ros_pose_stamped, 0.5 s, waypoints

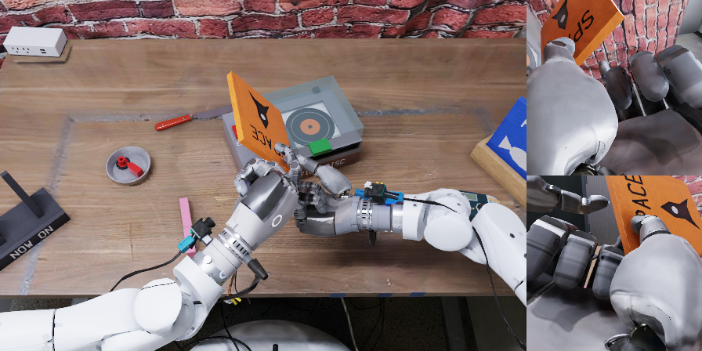R 481 -16 221, 46 69 56, 40 -72 57, 5, tips -53 -158 229, -54 -172 231, -28 -145 134, -8 -148 133, 10 -153 129. L 461 16 268, 97 24 -5, 22 -76 62, 39, tips -70 143 219, -70 192 220, -32 146 134, -10 144 129, 6 152 117. Camera 40 13 880, 53 1 -85, 1 -100 0
right_pose: {position: {x: 0.4811, y: -0.0156, z: 0.2209}, orientation: {x: -0.302, y: -0.358, z: -0.878, w: 0.102}}
right_gripper: {position: 0.0055}
right_thumb: {thumb_x: -0.0528, thumb_y: -0.1577, thumb_z: 0.2288}
right_index: {index_x: -0.0536, index_y: -0.1722, index_z: 0.2310}
right_middle: {middle_x: -0.0284, middle_y: -0.1445, middle_z: 0.1336}
right_ring: {ring_x: -0.0081, ring_y: -0.1480, ring_z: 0.1325}
right_little: {little_x: 0.0103, little_y: -0.1531, little_z: 0.1294}
left_pose: {position: {x: 0.4607, y: 0.0158, z: 0.2679}, orientation: {x: 0.651, y: 0.316, z: 0.675, w: 0.145}}
left_gripper: {position: 0.0387}
left_thumb: {thumb_x: -0.0695, thumb_y: 0.1426, thumb_z: 0.2195}
left_index: {index_x: -0.0697, index_y: 0.1916, index_z: 0.2200}
left_middle: {middle_x: -0.0324, middle_y: 0.1456, middle_z: 0.1344}
left_ring: {ring_x: -0.0101, ring_y: 0.1436, ring_z: 0.1291}
left_little: {little_x: 0.0058, little_y: 0.1515, little_z: 0.1171}

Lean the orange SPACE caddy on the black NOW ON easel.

right_pose: {position: {x: 0.4818, y: -0.0158, z: 0.2207}, orientation: {x: -0.302, y: -0.356, z: -0.878, w: 0.104}}
right_gripper: {position: 0.0000}
right_thumb: {thumb_x: -0.0531, thumb_y: -0.1572, thumb_z: 0.2291}
right_index: {index_x: -0.0535, index_y: -0.1719, index_z: 0.2309}
right_middle: {middle_x: -0.0284, middle_y: -0.1444, middle_z: 0.1338}
right_ring: {ring_x: -0.0082, ring_y: -0.1481, ring_z: 0.1324}
left_pose: {position: {x: 0.4813, y: 0.0227, z: 0.2684}, orientation: {x: 0.649, y: 0.315, z: 0.677, w: 0.145}}
left_gripper: {position: 0.0401}
left_thumb: {thumb_x: -0.0695, thumb_y: 0.1427, thumb_z: 0.2195}
left_ring: {ring_x: -0.0101, ring_y: 0.1437, ring_z: 0.1290}
